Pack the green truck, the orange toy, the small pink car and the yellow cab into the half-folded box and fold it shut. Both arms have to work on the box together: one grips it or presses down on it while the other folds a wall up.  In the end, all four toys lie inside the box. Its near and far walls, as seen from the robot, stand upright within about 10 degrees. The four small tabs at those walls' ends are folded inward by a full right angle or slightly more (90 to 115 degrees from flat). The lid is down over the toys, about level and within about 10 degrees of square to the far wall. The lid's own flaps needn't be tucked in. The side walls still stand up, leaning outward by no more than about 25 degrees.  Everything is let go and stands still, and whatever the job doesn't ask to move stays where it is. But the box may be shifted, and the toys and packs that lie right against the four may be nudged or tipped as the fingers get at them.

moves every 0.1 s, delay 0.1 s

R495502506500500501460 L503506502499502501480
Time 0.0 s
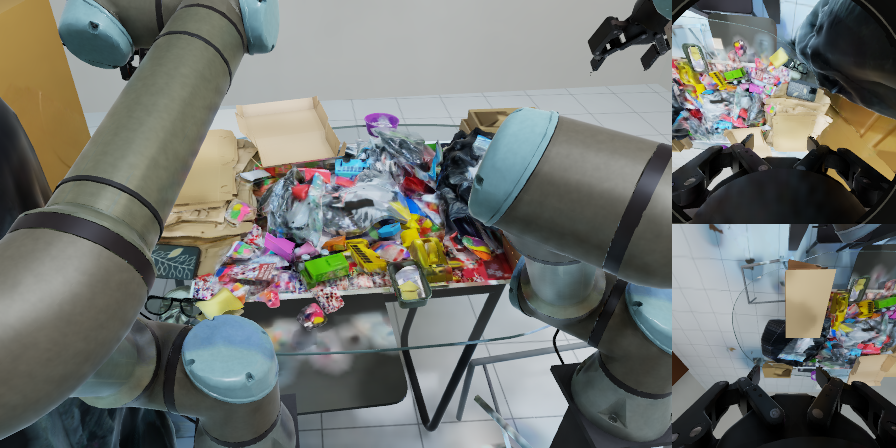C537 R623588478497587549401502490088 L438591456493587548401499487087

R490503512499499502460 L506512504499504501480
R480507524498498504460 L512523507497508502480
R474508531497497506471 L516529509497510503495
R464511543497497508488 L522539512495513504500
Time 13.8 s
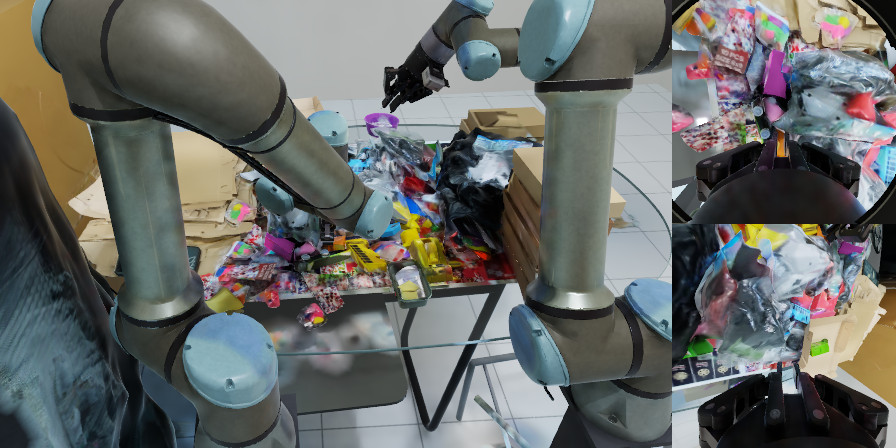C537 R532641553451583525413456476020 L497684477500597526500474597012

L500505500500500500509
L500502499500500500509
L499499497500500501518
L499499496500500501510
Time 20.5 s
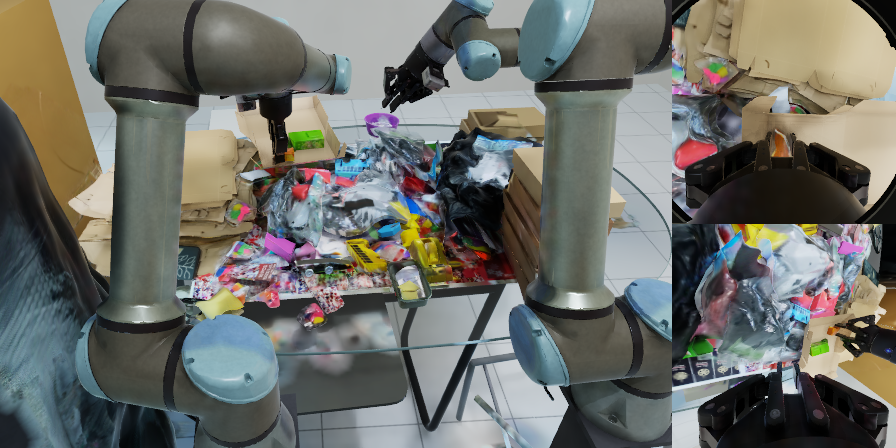C537 R532641553451583525413456476020 L466667539497600509473491596032

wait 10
L500492500
L500484499
L502468495
L503458492
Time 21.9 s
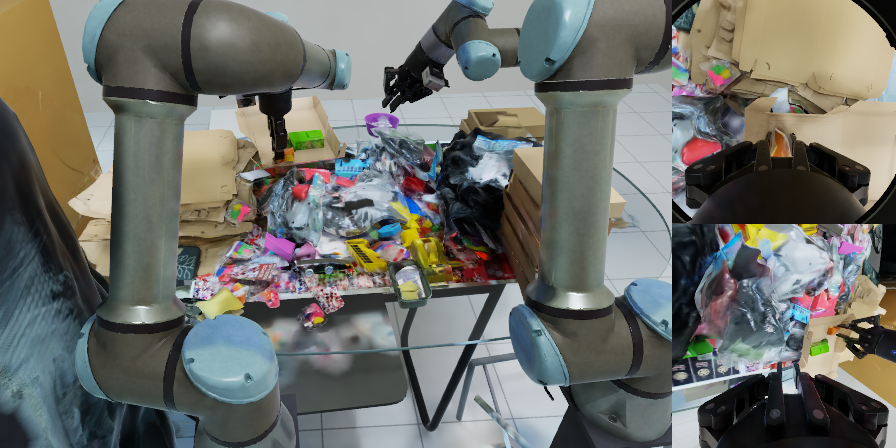C537 R532641553451583525413456476020 L466664538497600509473491596032

L510465472500496500507
L514479454500492500507
L520495435501489501507
L521500431501488501500
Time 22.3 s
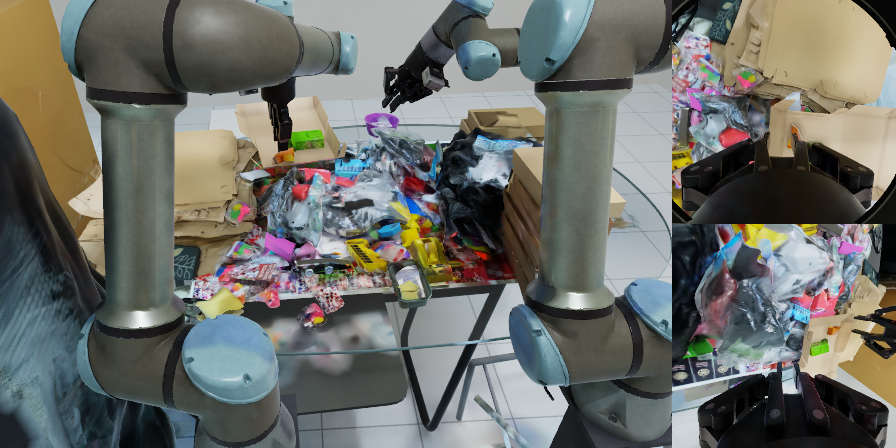C537 R532641553451583525413456476020 L470653526497600508467491594039

L523504428501488501500
L522504428501488500500
L522505429502488500500
L522508428501488500500
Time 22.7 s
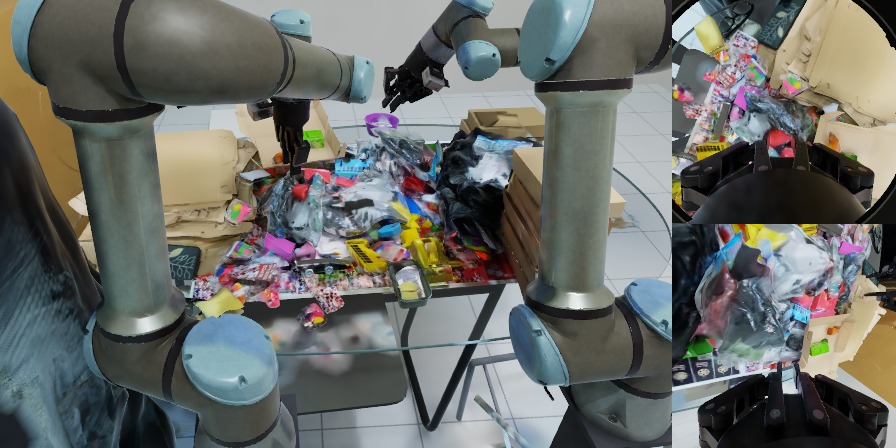C537 R532641553451583525413456476020 L479654497495599510452489587039

L520523436501490501500
L518537443501491501500
L512547463501494501500
L508547477500496500500
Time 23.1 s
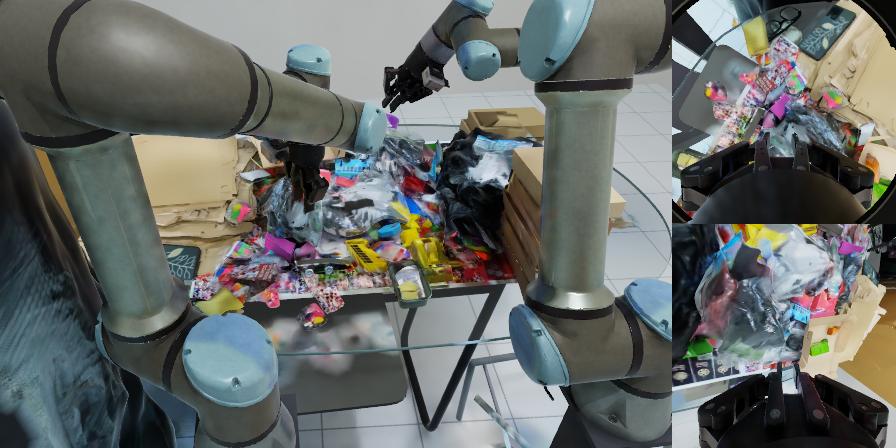C537 R532641553451583525413456476020 L485665476493599510442487580039

L503537490
L502528492
L501513496
L501507498
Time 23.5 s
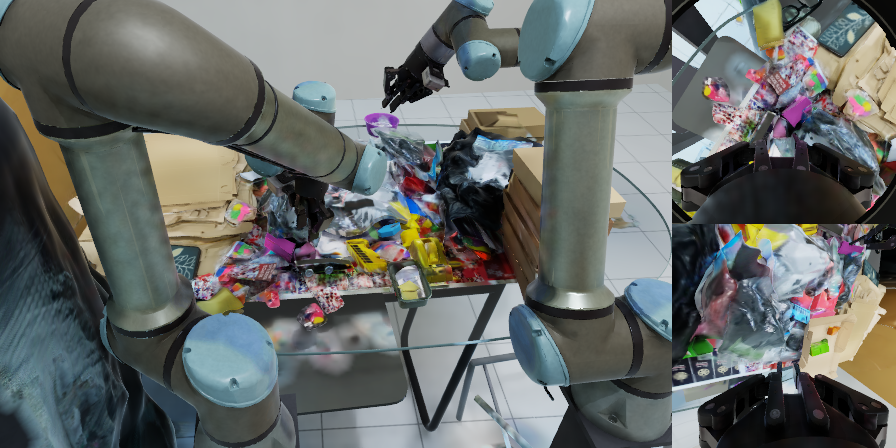C537 R532641553451583525413456476020 L486675473493599510441488580039

hold
hold
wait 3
L503500500500503500461
L507501499499507499461
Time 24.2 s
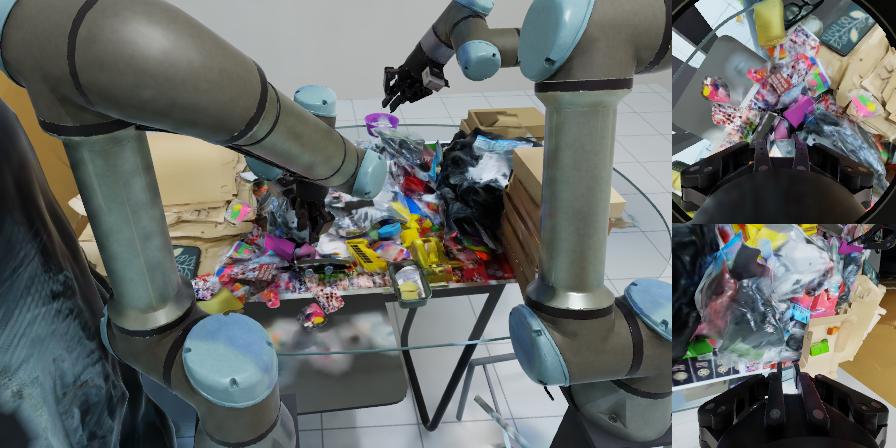C537 R532641553451583525413456476020 L486676473493599510441488580039

L514502498498515499462
L518502498497520499477
L520504499497523499493
L517507499497522498500
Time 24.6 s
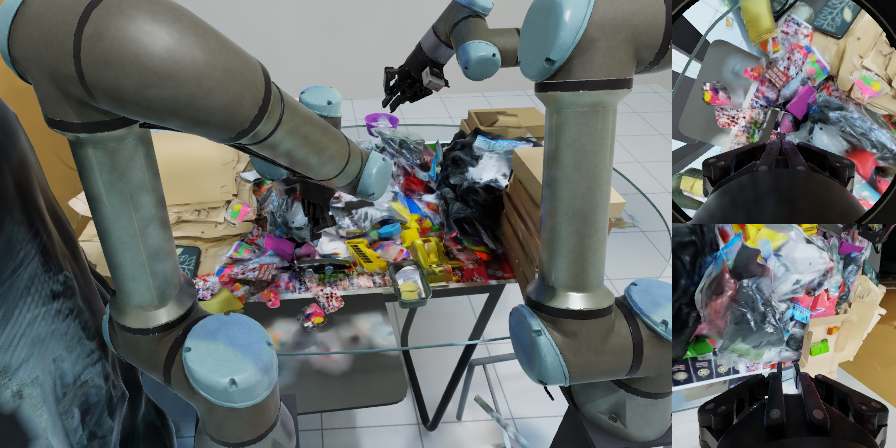C537 R532641553451583525413456476020 L492677472496600508460491591000

L511518500498515499500
L507526501500510499500
L502528501500504500500
L500522501500503500500
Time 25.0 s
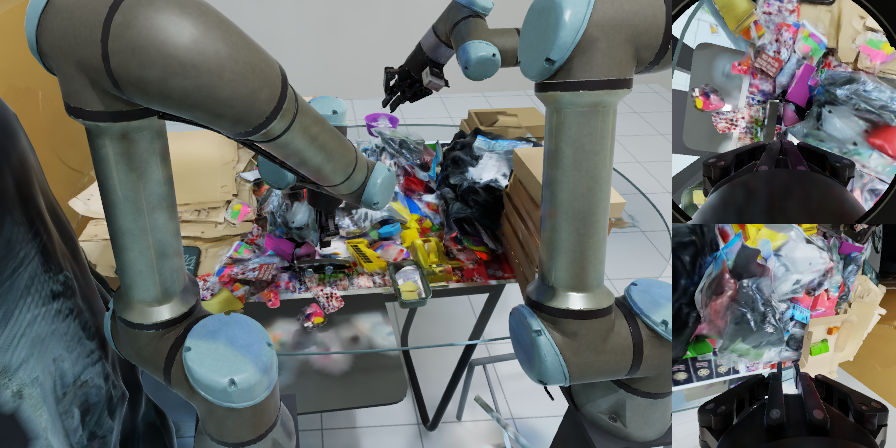C537 R532641553451583525413456476020 L495684472498600507474493596000

L499515499
L498512496500499500500
L494506493500496500500
L491503492500494500500
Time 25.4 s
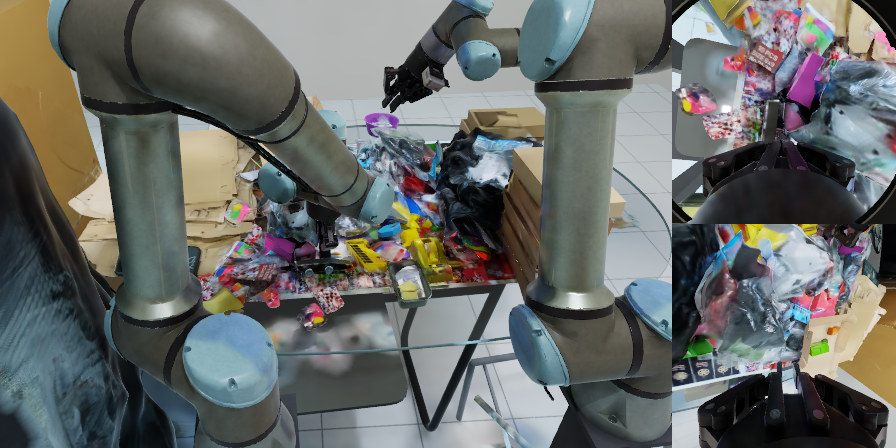C537 R532641553451583525413456476020 L495689472498600507474493596000

L489495494501492501500
L489490496501491501500
L489479499502488501539
L489472501503486501539
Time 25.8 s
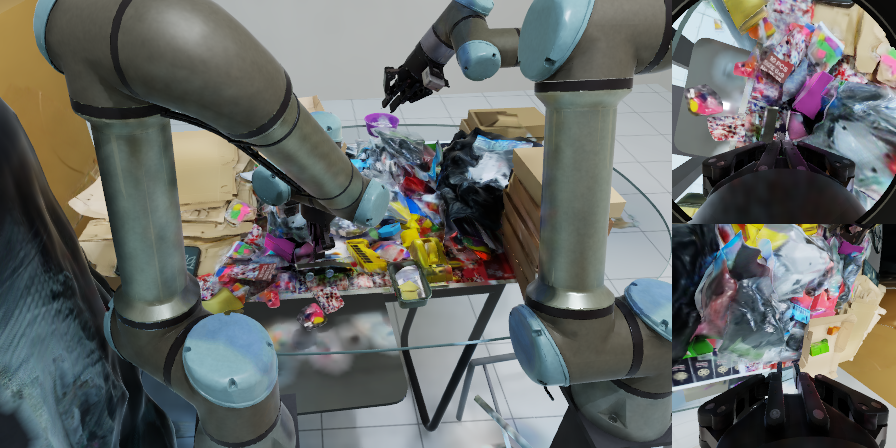C537 R532641553451583525413456476020 L491688469497600507465492593001

L488474506504483501538
L487482507503481501525
L488491507501483501513
L490493505501487501500
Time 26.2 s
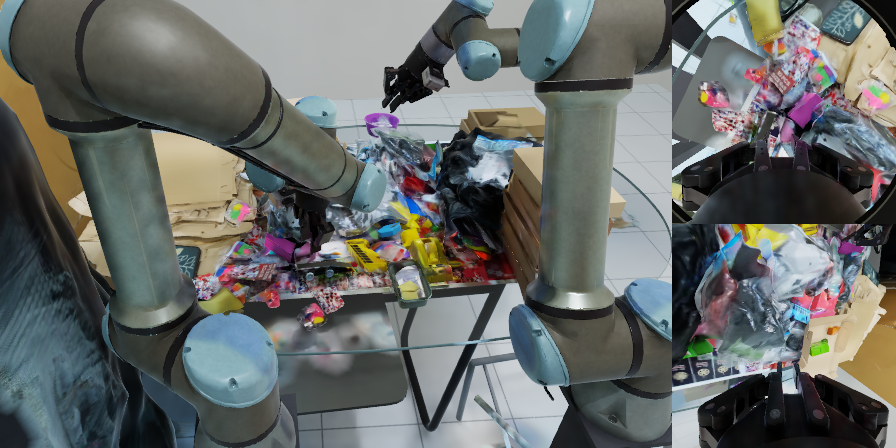C537 R532641553451583525413456476020 L487680471493599510443488582039

L495497503501494500500
L497499501
hold
hold
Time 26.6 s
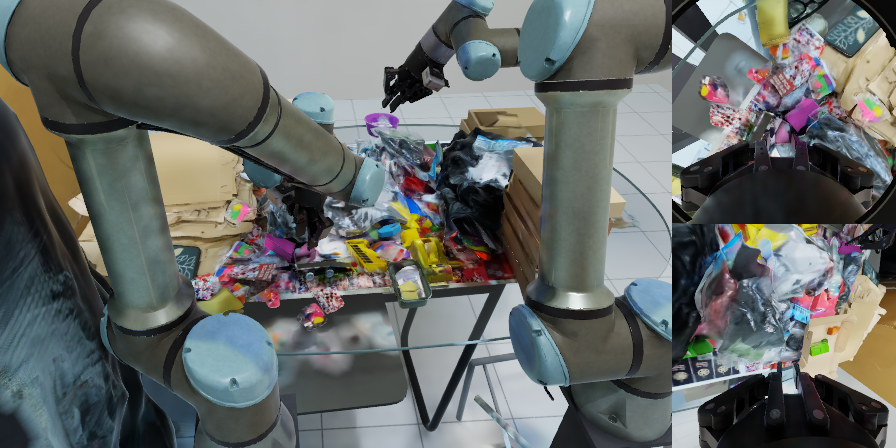C537 R532641553451583525413456476020 L485679472493599510439488578039

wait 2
L499505501500499501500
L499510502499498501500
L498517502
L498519502
L499518502
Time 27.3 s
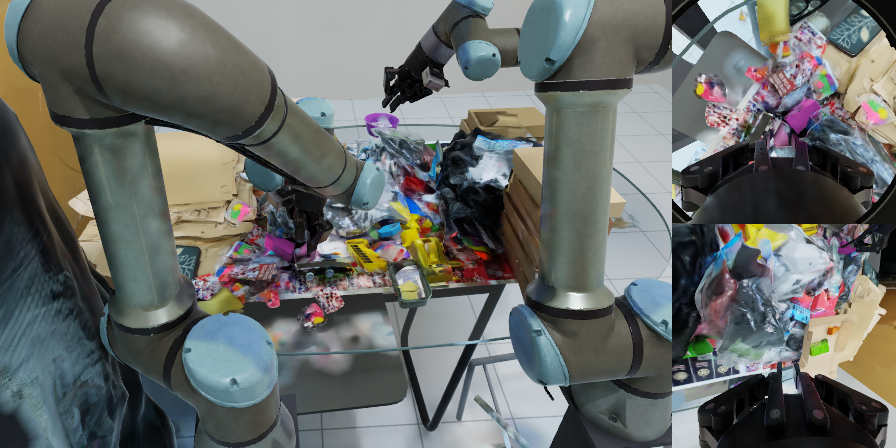C537 R532641553451583525413456476020 L485683472492599509438488577039

L499515501
L499512501
L499510501
L499507500500500500461
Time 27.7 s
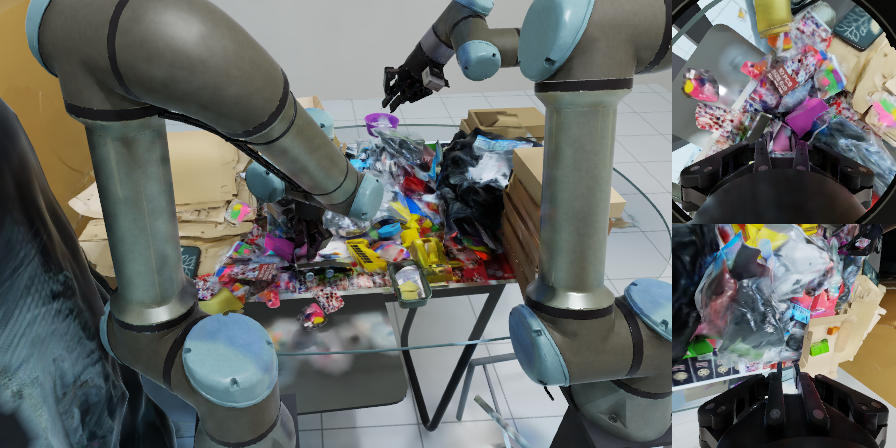C537 R532641553451583525413456476020 L485688473492599509438488577039

L500503500500500500461
L499502499500500500462
L500501499500500500469
L500501500500500500469
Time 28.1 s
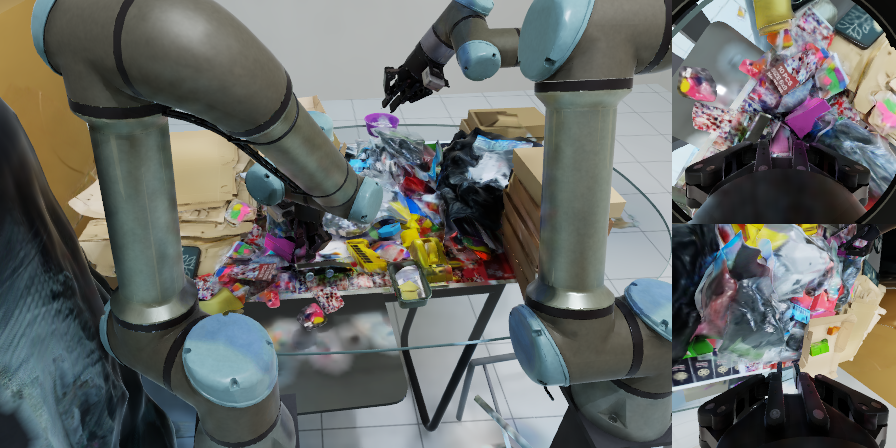C537 R532641553451583525413456476020 L485689473492599510438488577032

L500501499499500500469
hold
hold
hold
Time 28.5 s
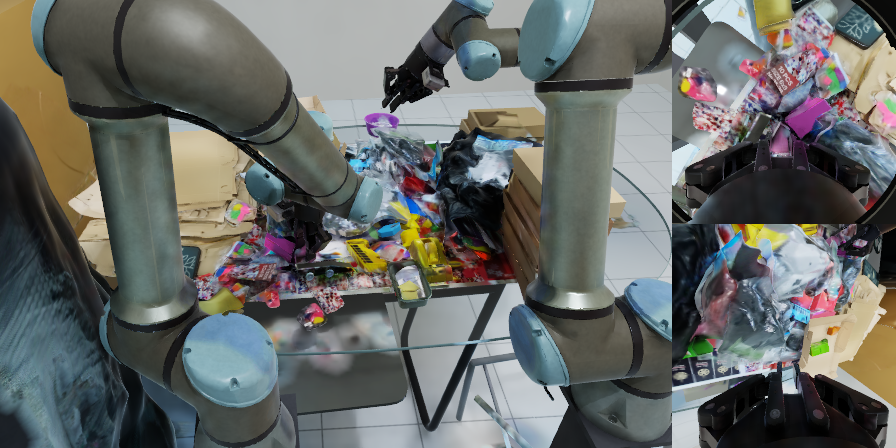C537 R532641553451583525413456476020 L485689473492599509438488577032

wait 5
L500493498
L500484496
L501472495
L502465496
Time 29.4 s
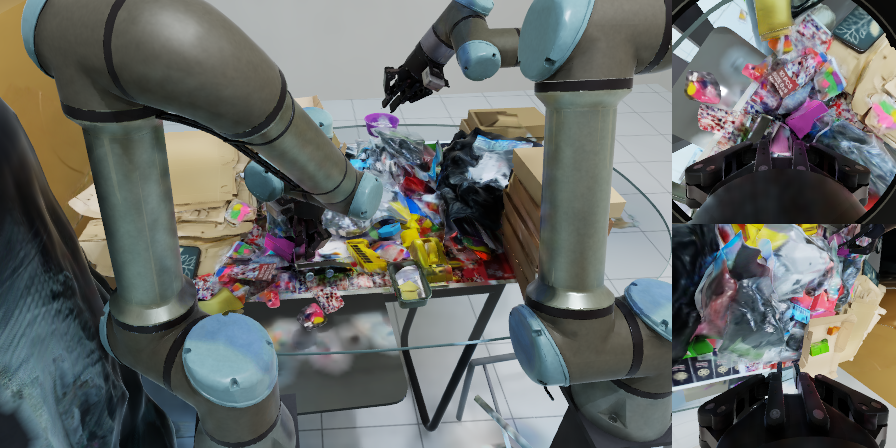C537 R532641553451583525413456476020 L484684472492599509438488577032

L501458500501502500490
L499455504501503500490
L496447516501506500490
L493441525500507500490
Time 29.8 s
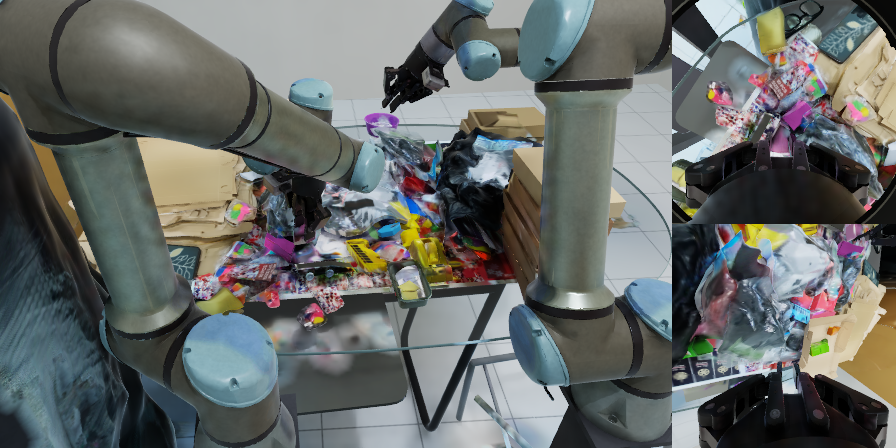C537 R532641553451583525413456476020 L484669473492599509441488580032

L488450545500509500490
L484464558500509500490
L481482570500509500490
L480489572500509500490
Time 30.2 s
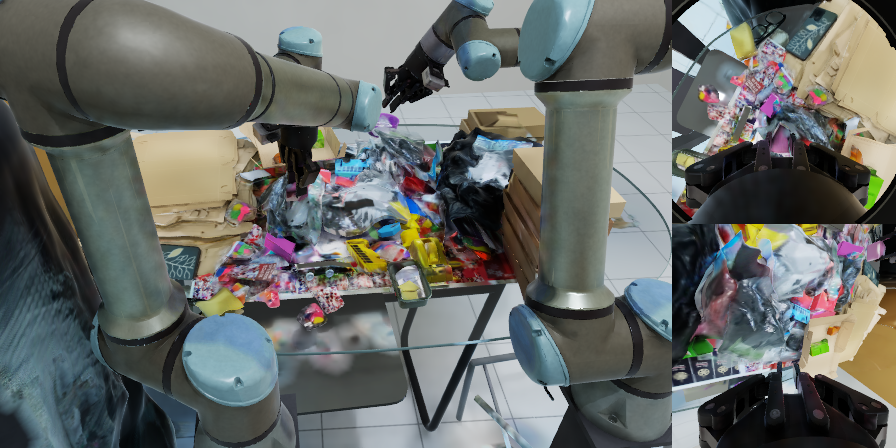C537 R532641553451583525413456476020 L479653492494599510450488586032

L480495573500509500490
L480494573500509500490
L480494572500509500490
L480494573500509500490
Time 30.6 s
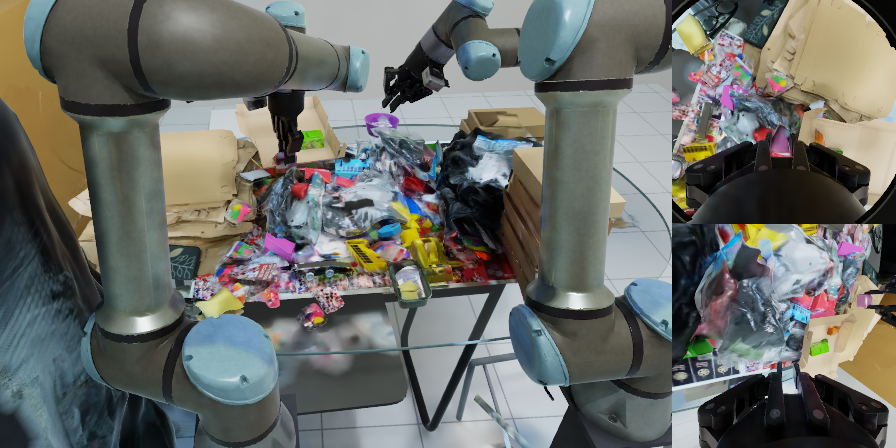C537 R532641553451583525413456476020 L472651518495599511460488591032

L480495572500509500490
L481494572500509500490
L483501562500508500490
L485508554500507500490
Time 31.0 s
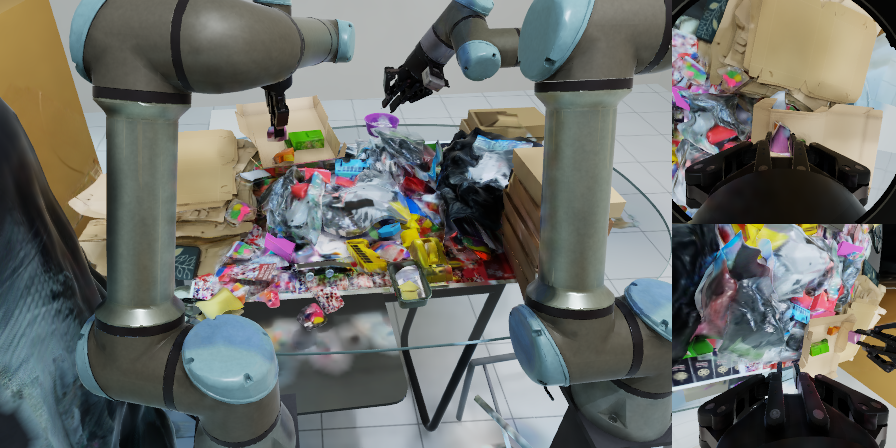C537 R532641553451583525413456476020 L465649544496599512471488595032

L491524532500504500490
L495534517
L499534503
L499528502
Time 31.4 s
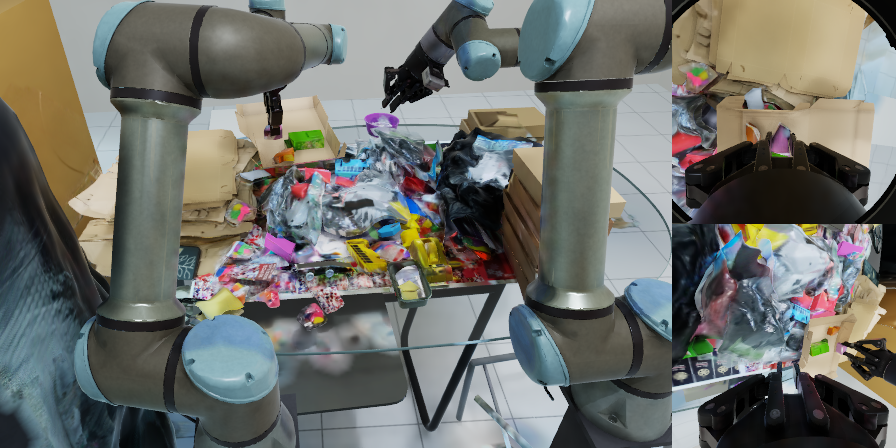C537 R532641553451583525413456476020 L462657552497599512474487596032

L500519500
L500517500
L500509500499500500514
L500505500499500500508
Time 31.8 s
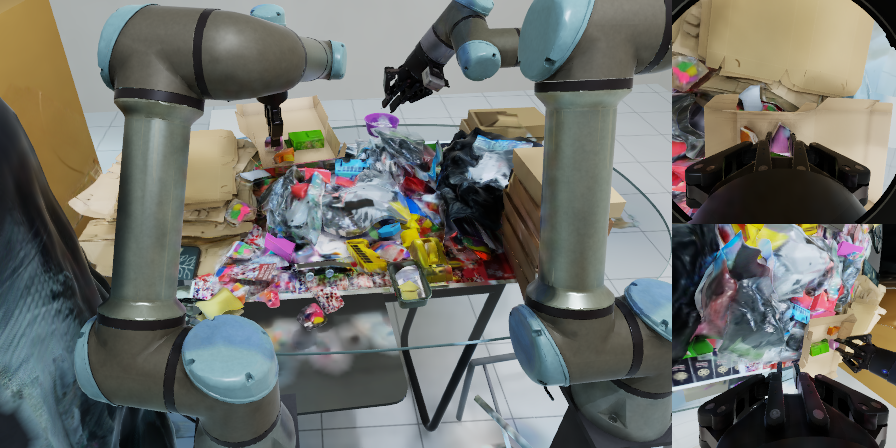C537 R532641553451583525413456476020 L462664552497599512474488596032

L500501501500500500508
hold
hold
hold
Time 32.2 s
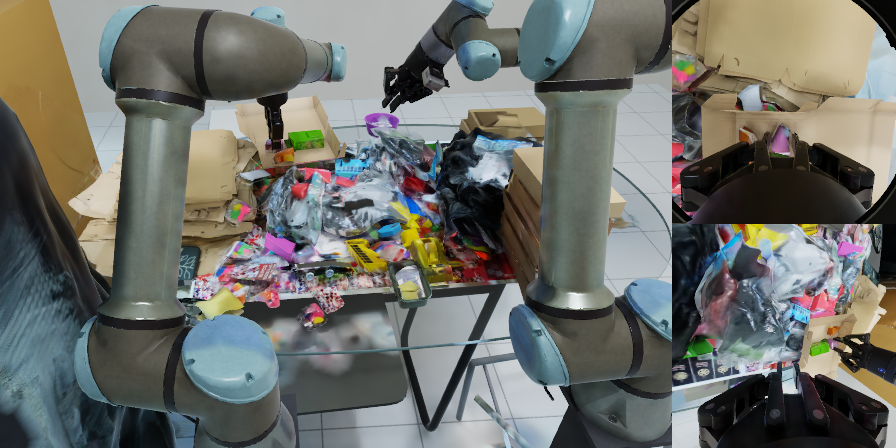C537 R532641553451583525413456476020 L462665553497599512474488596039

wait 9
L500491499
L500483498
L503468494
L505459492
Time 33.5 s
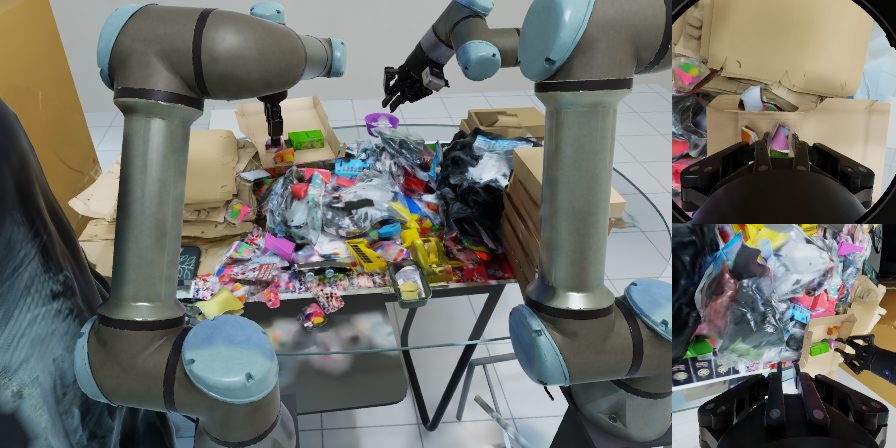C537 R532641553451583525413456476020 L462661552497599512474488596039

L522465480501491498518
L536477469501482497518
L551494457502474496517
L555499454502472496505
